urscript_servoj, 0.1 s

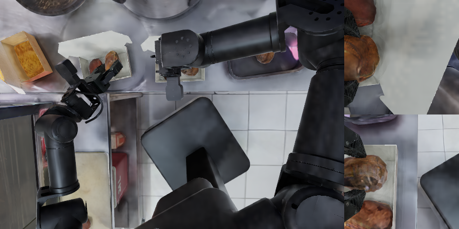R joints 114 -130 -78 -106 27 6 80, 319 -242 63, -15 -25 -96, 50 82 -29, 51. L joints -26 23 -36 -85 65 49 13, 496 2 53, 42 -54 -73, -34 -84 43, 65. Camera 255 -169 875, -7 11 -99, -55 -84 -5
servoj([1.9950, -2.2728, -1.3674, -1.8532, 0.4713, 0.1025, 1.3992]) # right
rq_move(117) # right
servoj([-0.4539, 0.3931, -0.6334, -1.4844, 1.1299, 0.8638, 0.2226]) # left
rq_move(79) # left

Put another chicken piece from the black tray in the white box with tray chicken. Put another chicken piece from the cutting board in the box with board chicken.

servoj([2.0087, -2.2814, -1.3573, -1.8339, 0.4811, 0.0996, 1.3829]) # right
rq_move(134) # right
servoj([-0.4496, 0.3839, -0.6466, -1.4609, 1.1131, 0.8445, 0.2060]) # left
rq_move(96) # left
